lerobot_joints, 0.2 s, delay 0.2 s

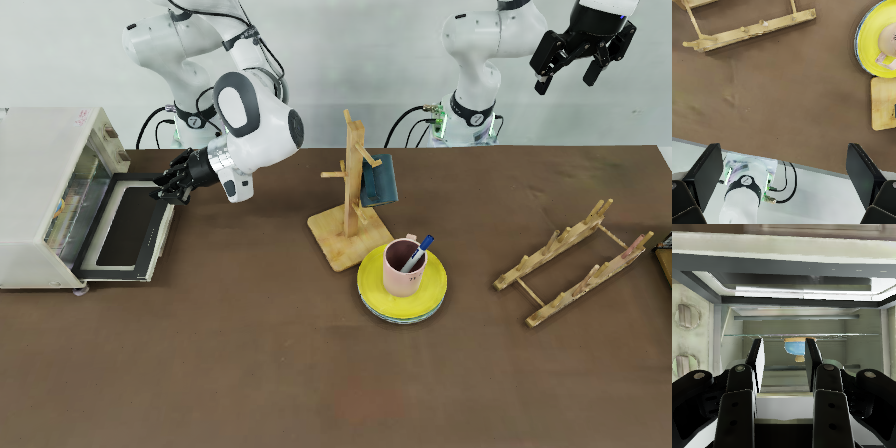R joints 25 2 6 -134 -48 92 -37, 413 -386 139, -2 -88 -48, 100 -2 0, 34. L joints -3 -18 -2 -104 -1 85 -17, 437 361 403, 0 0 -100, 25 -97 0, 87. Camera 1066 -35 892, -59 2 -81, 3 100 1
{"right_j1.pos": 24.5, "right_j2.pos": 1.7, "right_j3.pos": 5.7, "right_j4.pos": -133.7, "right_j5.pos": -47.9, "right_j6.pos": 91.8, "right_j7.pos": -36.5, "right_grip.pos": 39, "left_j1.pos": -3.2, "left_j2.pos": -18.3, "left_j3.pos": -2.2, "left_j4.pos": -104.4, "left_j5.pos": -1.0, "left_j6.pos": 85.2, "left_j7.pos": -17.3, "left_grip.pos": 99}

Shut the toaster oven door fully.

{"right_j1.pos": 25.5, "right_j2.pos": -0.6, "right_j3.pos": 6.9, "right_j4.pos": -140.2, "right_j5.pos": -41.4, "right_j6.pos": 100.8, "right_j7.pos": -32.7, "right_grip.pos": 21, "left_j1.pos": -3.2, "left_j2.pos": -18.3, "left_j3.pos": -2.2, "left_j4.pos": -104.4, "left_j5.pos": -1.0, "left_j6.pos": 85.2, "left_j7.pos": -17.3, "left_grip.pos": 99}
